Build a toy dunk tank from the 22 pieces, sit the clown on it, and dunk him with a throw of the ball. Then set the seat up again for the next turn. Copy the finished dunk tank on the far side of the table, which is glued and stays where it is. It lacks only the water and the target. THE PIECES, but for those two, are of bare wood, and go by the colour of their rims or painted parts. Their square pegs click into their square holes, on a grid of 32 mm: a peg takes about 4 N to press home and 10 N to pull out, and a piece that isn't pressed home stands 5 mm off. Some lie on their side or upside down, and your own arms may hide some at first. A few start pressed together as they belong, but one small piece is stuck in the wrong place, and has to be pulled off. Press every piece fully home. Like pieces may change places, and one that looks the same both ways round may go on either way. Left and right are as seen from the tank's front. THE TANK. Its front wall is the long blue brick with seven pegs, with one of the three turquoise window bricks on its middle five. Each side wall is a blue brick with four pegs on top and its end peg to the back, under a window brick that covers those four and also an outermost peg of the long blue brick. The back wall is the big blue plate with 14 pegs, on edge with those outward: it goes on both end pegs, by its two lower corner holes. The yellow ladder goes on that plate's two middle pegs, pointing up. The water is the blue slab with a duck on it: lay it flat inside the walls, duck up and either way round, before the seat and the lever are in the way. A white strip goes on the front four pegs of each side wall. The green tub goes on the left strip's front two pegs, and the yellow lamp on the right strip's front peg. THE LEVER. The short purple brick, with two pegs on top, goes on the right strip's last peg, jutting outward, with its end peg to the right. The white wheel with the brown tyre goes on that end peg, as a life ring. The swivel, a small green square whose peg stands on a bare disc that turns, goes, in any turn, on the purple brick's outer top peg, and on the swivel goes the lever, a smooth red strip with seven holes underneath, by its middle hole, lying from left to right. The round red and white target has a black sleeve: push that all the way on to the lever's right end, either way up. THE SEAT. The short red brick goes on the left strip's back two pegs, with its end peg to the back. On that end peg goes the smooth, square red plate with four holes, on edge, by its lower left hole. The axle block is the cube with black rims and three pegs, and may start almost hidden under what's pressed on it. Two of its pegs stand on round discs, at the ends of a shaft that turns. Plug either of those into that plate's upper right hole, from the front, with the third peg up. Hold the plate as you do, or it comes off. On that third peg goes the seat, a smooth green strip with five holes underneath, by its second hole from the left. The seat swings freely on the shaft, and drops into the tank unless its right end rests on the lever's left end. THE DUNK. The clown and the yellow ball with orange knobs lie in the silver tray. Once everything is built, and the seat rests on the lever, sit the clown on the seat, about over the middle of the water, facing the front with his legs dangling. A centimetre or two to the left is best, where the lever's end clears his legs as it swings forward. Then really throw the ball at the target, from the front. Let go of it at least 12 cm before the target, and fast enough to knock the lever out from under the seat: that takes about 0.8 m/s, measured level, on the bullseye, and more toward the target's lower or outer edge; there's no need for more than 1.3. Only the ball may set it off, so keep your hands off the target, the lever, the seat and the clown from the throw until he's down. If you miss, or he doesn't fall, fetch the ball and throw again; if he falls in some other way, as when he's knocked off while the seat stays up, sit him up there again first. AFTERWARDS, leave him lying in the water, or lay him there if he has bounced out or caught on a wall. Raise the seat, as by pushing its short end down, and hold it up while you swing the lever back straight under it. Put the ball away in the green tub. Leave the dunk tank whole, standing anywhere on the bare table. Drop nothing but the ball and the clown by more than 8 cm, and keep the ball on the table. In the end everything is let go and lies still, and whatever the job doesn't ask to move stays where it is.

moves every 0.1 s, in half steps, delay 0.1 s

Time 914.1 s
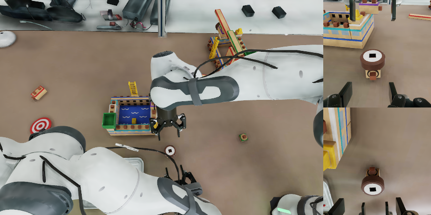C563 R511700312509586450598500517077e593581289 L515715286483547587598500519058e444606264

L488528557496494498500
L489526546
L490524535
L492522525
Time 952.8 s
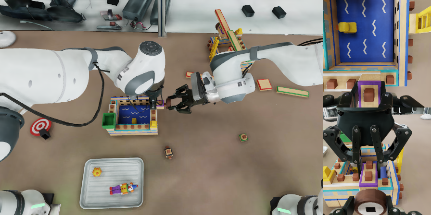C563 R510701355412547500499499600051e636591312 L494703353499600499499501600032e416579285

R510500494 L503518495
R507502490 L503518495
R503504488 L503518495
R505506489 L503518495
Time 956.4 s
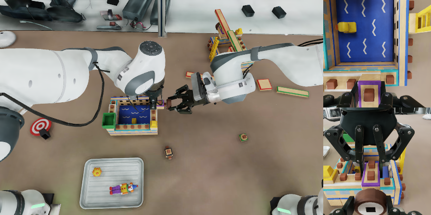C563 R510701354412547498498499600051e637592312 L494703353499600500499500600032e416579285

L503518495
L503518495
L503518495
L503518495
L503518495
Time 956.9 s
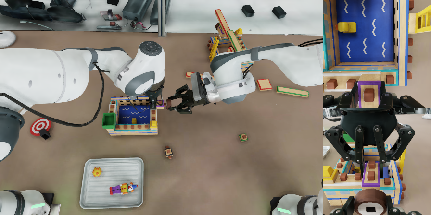C563 R510701354412547499498499600051e637592312 L494703353499600500499500600032e416579285

L503518495
L503518495
L503518495
L503518495
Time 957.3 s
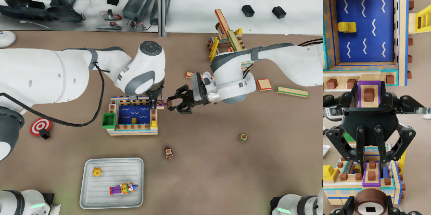C563 R510700354412548499497498600051e637591312 L494703353499600500499500600032e416579285

L503518495
L503518495
R497502501 L503518495
R495502502 L504518495
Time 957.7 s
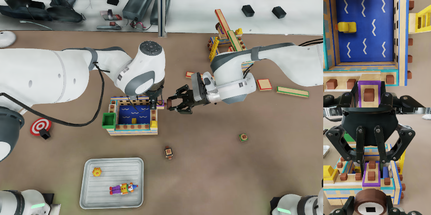C563 R510700354412547499498498600051e637591312 L494703353499600500499500600032e416579285

R493502501 L506518496
R490502502498500499490 L506518496
R488500501 L506518496
R485498499497500501490 L506518496
R486496498 L506518496
R487494498 L506518496
R488502506e500514509 L506518496
R489508510e499520511 L506518496
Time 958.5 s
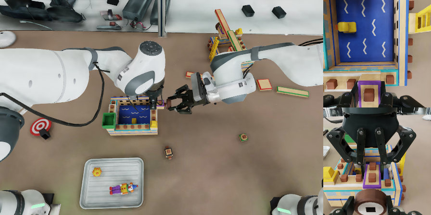C563 R510700354412547499498498600051e637591312 L494703353499600500499500600032e416579285

R489506499 L506518496
R490504489 L506518496
R488498497 L506518496
R489492504 L506518496
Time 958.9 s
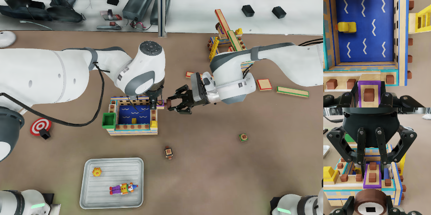C563 R510700354412548499498498600051e637591312 L494703353499600500499500600032e416579285

R490490511 L506518496
R489496513 L506518496
R489504513 L506518496
R489510513e507530517 L506518496
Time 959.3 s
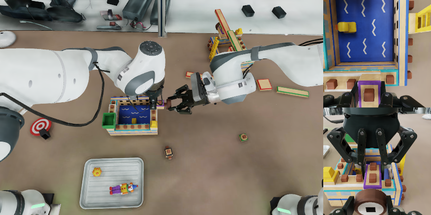C563 R510700354412548500498498600051e637591311 L494703353499600500500500600032e416579285

R488508507e507528517 L506518496
R485506504 L506518496
R483504503 L506518496
R485506504 L506518496
R485506504 L506518496
R486506502 L506518496
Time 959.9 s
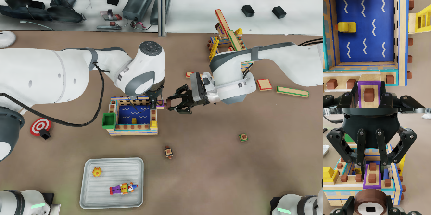C563 R510699354413549500498497600051e637591312 L494703353499600500500500600032e416579285

R486506502 L506518496
R486506502 L506518496
R486506502 L506518496
R486506502 L506518496
R486506502 L506518496
R486506502 L506518496
R486504502 L506518496
R486502502 L506518496
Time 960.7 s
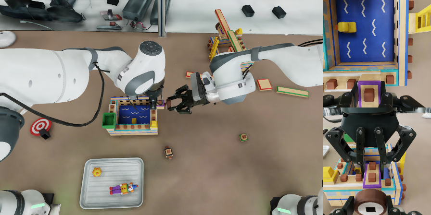C563 R510700354412548499498499600051e639593313 L494703353499600499500500600032e416579285

R491500500 L506518496
L506518496
L506518496
L506518496
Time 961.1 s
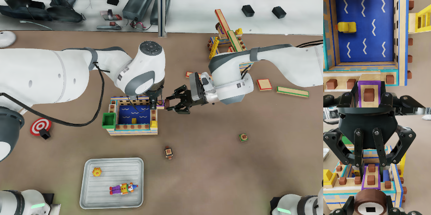C563 R508700354411546499498500600051e639595314 L494703353500600499500501600032e416579285

R494496499 L512516497499500497490
R486494498502498501490 L520516496500500496490
R479492497 L526514497501500494490
R471490495501496503490 L532514498502500492490
R466488492 L538512499503500490490
R461486493499496506490 L545512499503500490490
R462484491499496506490e489514508 L543512498503500490490
R462484491499496506490 L543512498503500490490
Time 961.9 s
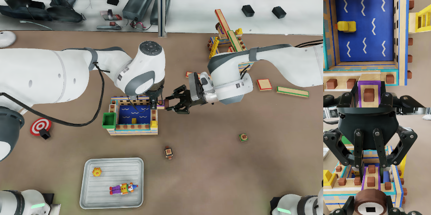C563 R507700354412547499498499600051e639595314 L494703353500600500500500600032e416579285

R462484491499496506490 L543512498503500490490
R462484491499496506490 L543512498503500490490
R468488493499496506490 L535512497502500492490
R472490493500498504490 L528514498501500494490
